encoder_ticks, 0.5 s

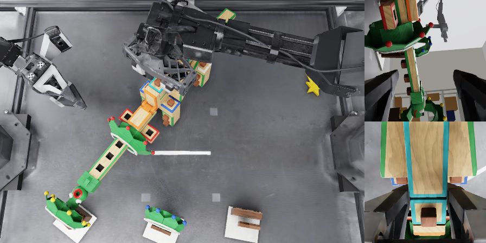R joints -15 35 -32 4 86 111, 126 43 147, -8 4 -100, -59 -81 1, 31. L joints 74 24 57 -71 96 85, 95 231 126, -57 -82 6, -1 8 100, 56. Camera -156 -1 806, 29 0 -96, 0 -100 0
1872,2446,1679,2092,3027,3305,31,2893,2319,2700,1236,3142,3019,56

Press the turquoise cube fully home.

1934,2466,1633,2084,3037,3391,0,2893,2319,2700,1236,3142,3019,57
